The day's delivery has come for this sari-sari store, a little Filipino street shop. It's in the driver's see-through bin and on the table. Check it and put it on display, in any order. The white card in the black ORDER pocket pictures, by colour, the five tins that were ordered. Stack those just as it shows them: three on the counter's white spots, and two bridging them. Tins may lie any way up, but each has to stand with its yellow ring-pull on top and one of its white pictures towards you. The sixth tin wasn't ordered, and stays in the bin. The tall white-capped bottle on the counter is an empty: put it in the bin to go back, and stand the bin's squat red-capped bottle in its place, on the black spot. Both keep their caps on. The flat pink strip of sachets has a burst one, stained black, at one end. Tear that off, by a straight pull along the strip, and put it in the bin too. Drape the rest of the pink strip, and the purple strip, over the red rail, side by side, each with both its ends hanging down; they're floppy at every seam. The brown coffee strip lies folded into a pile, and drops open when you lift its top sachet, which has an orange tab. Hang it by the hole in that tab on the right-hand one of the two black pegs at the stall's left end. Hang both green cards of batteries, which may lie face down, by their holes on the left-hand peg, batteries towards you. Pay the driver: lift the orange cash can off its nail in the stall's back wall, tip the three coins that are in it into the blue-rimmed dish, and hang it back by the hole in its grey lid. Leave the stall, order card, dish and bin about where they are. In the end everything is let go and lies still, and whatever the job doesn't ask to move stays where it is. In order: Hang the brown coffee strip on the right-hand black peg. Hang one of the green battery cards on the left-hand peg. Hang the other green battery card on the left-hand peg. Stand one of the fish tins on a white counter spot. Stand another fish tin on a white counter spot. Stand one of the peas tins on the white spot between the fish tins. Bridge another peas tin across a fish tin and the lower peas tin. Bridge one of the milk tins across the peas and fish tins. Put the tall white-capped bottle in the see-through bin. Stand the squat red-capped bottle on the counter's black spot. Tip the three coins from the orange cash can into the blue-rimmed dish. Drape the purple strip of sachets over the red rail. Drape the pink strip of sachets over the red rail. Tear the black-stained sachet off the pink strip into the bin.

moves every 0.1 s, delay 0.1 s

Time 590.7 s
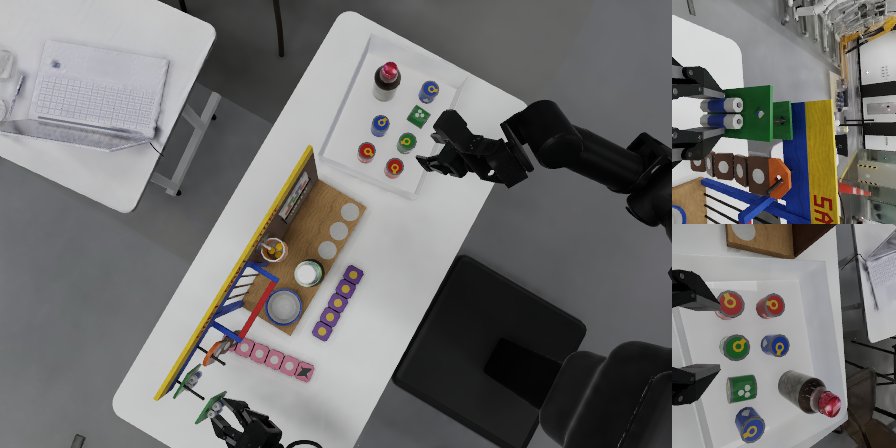C583 R550751323452581532556501583054e654709292 L445726186423547544550501587029e546698101

L501503503503498501490
hold
L499498500
L499498501
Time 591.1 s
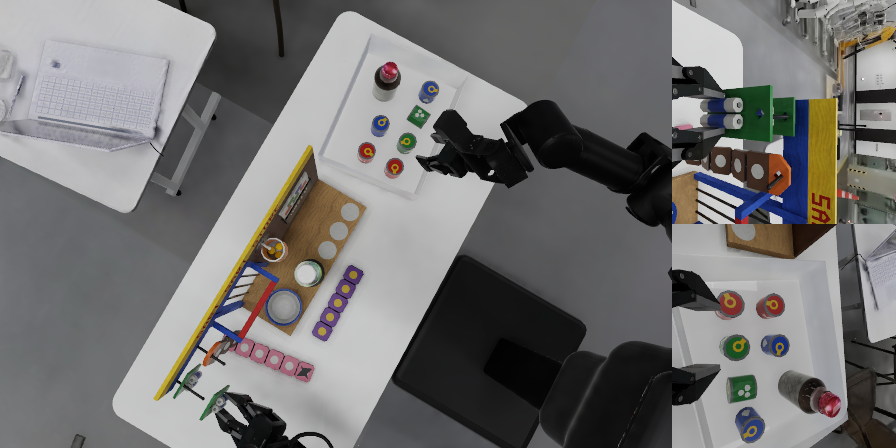C583 R550751323452581532556501583054e654709292 L445727187422545544548499588029e548701103

L499498501
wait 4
L499500500
L498500501
L496501502
L495502503
L494501503
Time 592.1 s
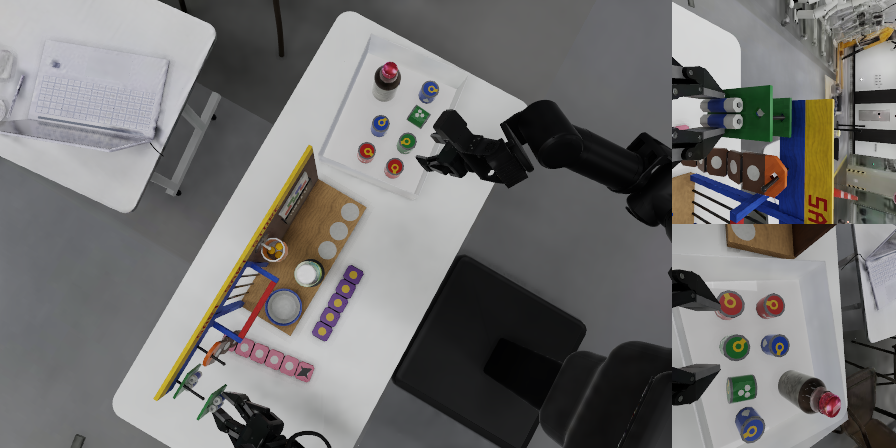C583 R550751323452581532556501583054e654709292 L444727187422545544548499588029e547701104

L494501504
L495501503
L496501504
L500500500
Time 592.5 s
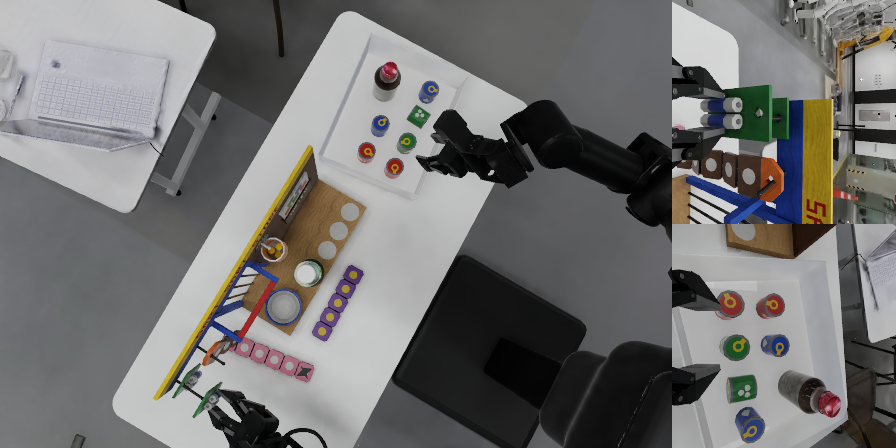C583 R550751323452581532556501583054e654709292 L442727188422545544548499588030e546701105

L500500500
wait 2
L502501500
L504501499
L506501498
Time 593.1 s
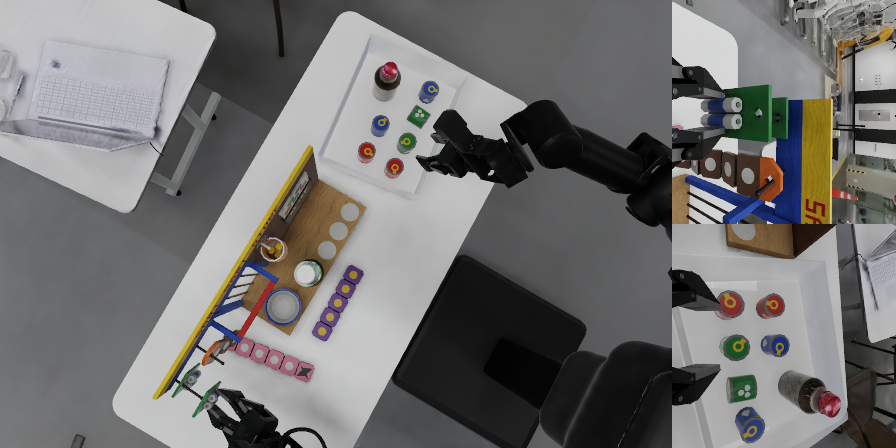C583 R550751323452581532556501583054e654709292 L442727189422545544549499587030e546701105

L507501496
L507501497
L505501497
L504500498
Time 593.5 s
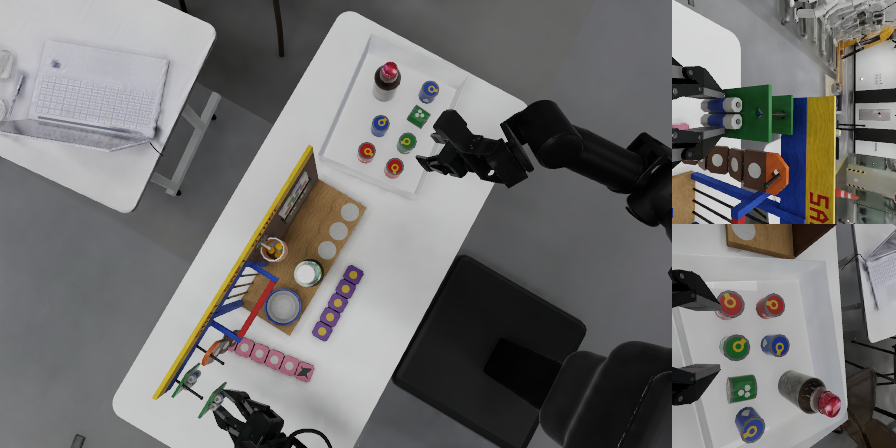C583 R550751323452581532556501583054e654709292 L445727188422545544549499587030e547701104

L504500497
L503501498
L501501498
hold
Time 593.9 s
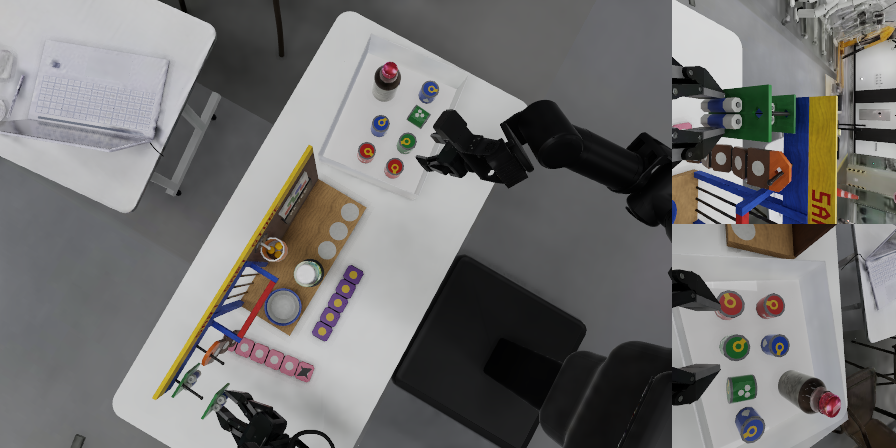C583 R550751323452581532556501583054e654709292 L446727188422545544549499587030e548701103

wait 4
L499500501
L498500502
L496500503
L495501504
L496501504
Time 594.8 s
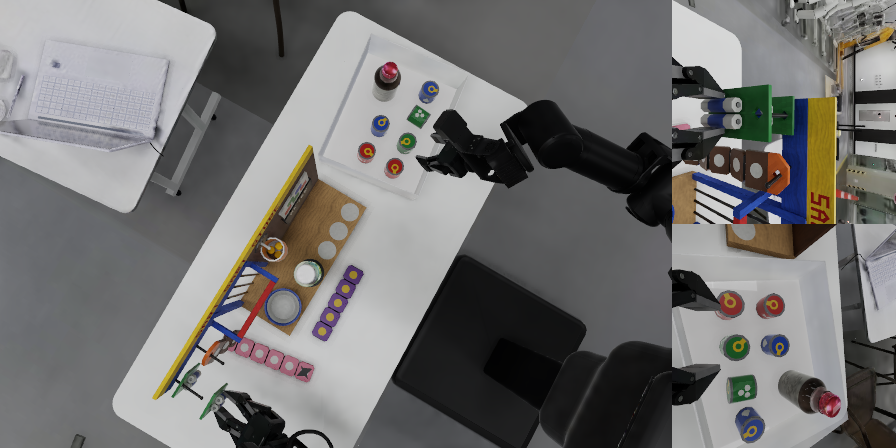C583 R550751323452581532556501583054e654709292 L444727188422545544548499588030e547701104

L495501504
L494502505
L495501505
L495501505
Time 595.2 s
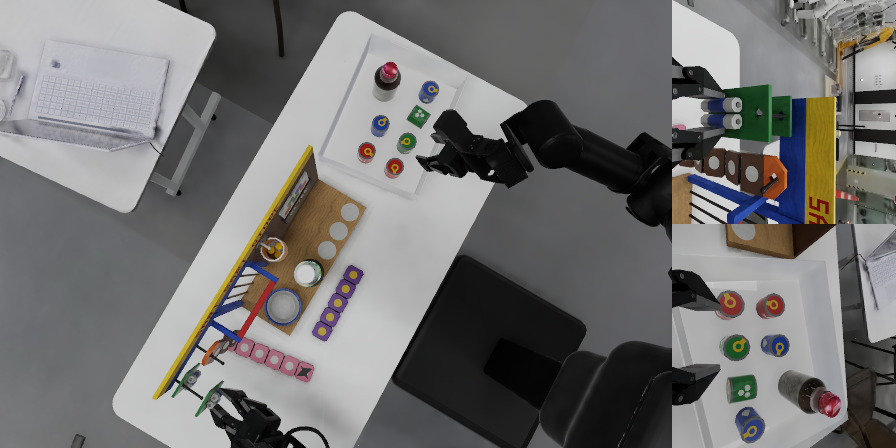C583 R550751323452581532556501583054e654709292 L442727189422545543548499588030e546702106

L494501505
L495501504
L495501504
L494502505
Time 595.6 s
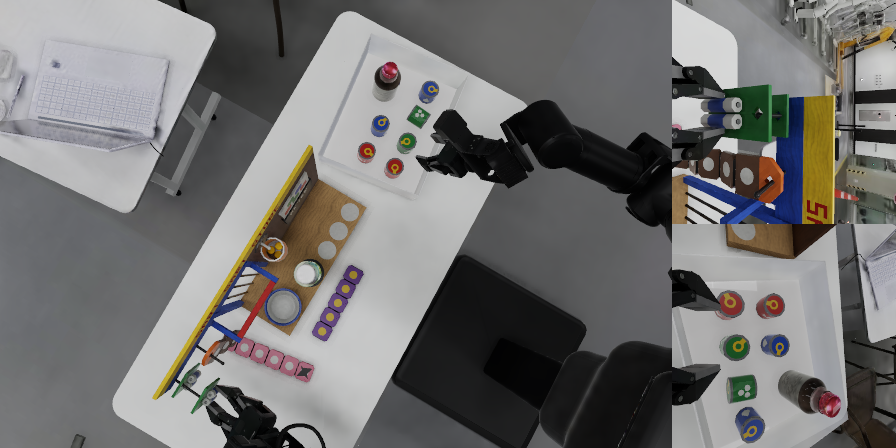C583 R550751323452581532556501583054e654709292 L440728190422545544548499588030e544702108

L495502505
L495502505
L495502505
L496501504
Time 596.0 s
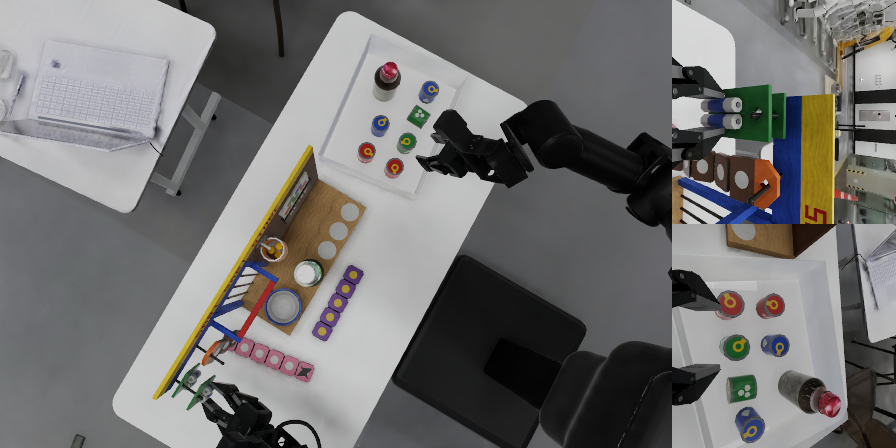C583 R550751323452581532556501583054e654709292 L438728192422545544548499588030e543702110

L497501503
L497502503
L499502502
L500501502
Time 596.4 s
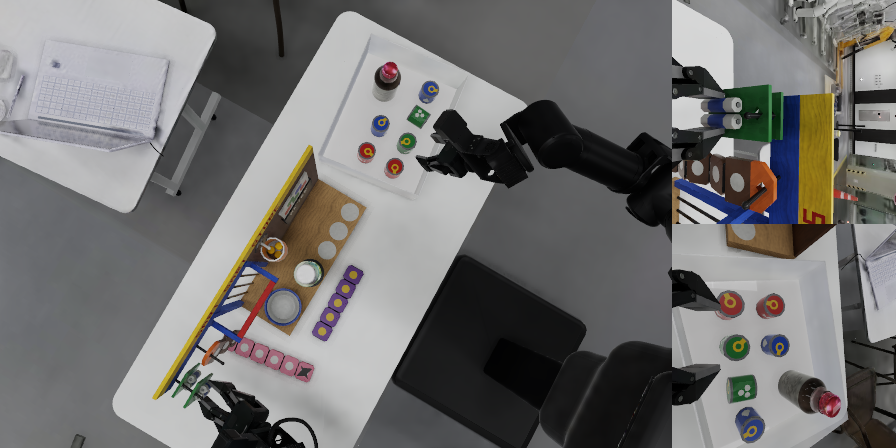C583 R550751323452581532556501583054e654709292 L437728192422545544548499588030e542702111

hold
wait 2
L500501501500501500514
L500500500500501500512
L500500500500500500509
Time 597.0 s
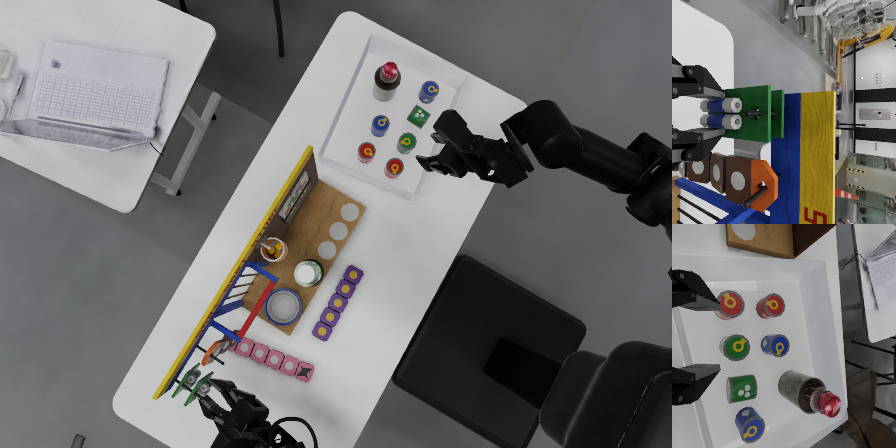C583 R550751323452581532556501583054e654709292 L437729193422545544549499587039e542702111

hold
hold
hold
hold
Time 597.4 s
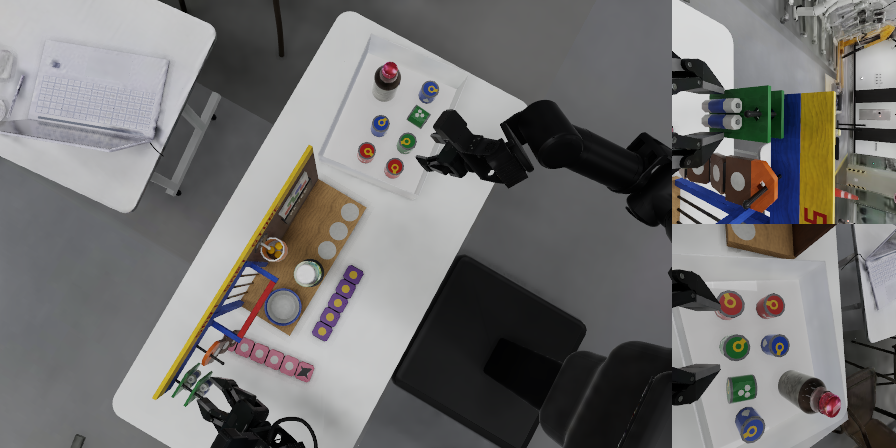C583 R550751323452581532556501583054e654709292 L437729193422545544549499587040e542702111

hold
hold
hold
hold
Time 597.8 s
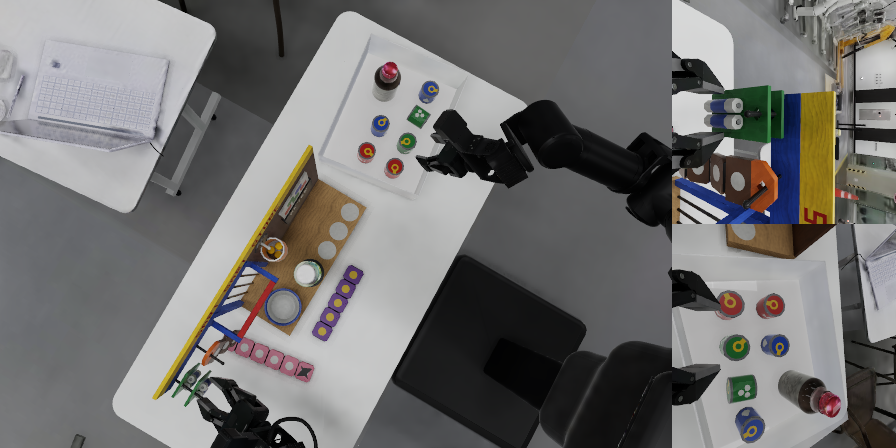C583 R550751323452581532556501583054e654709292 L437729193422545544549499587040e542702111

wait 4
R499501500500498499500 L503500498
R498502500500495499500 L506500496
R496503500500488499500 L513501490
R495504499501482499500 L519501487
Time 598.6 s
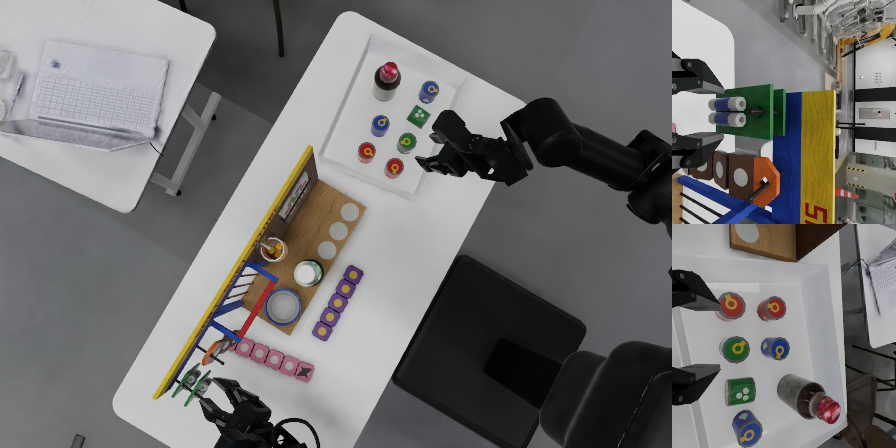C583 R549753322449582526548501588054e654706295 L440728191422544545549498587040e544702108

R494505501502477498500 L522502485
R492507500501472497500 L522503485
R492507501501470497500 L516503489
R492507501502470497500 L510503492
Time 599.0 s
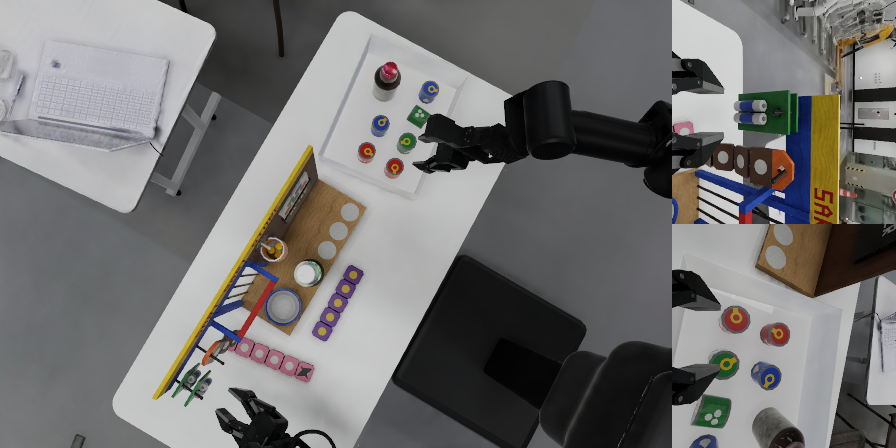C583 R545755321444583505510500599054e654695305 L448728187422545545549498587040e549701102

R493508501502470497500 L504501496
R492508500501470497500 L501501497
R492508501501470497500
R491507501501470498500
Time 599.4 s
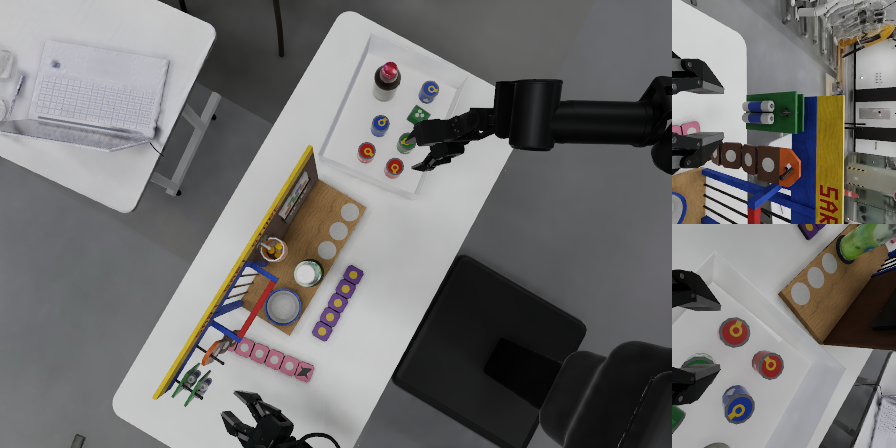C583 R542759320450585481464500593054e648687312 L449729186422545545549498587040e550701100

R491507501501471498500
R491508500501471498500
R491506500501476499500
R492505501500481499500
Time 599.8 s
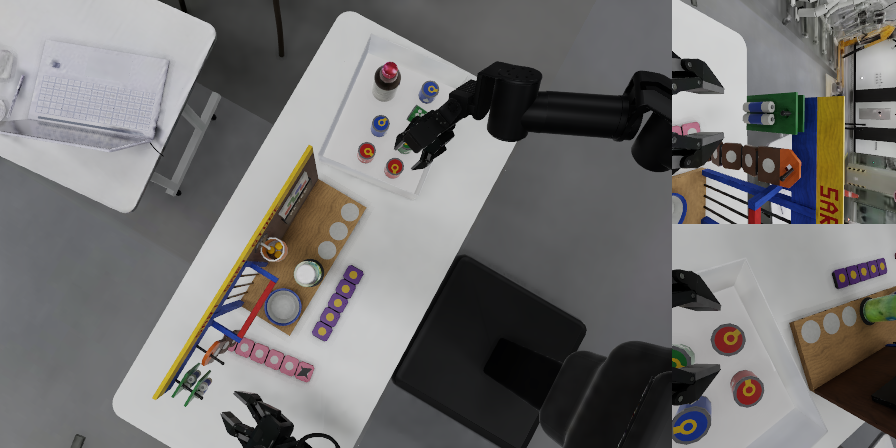C583 R539762319464586464429500571054e638686312 L449729186422545544549499587040e551701100

R494503501500487499500
R496502502501493499500
R498500501500497499500
hold
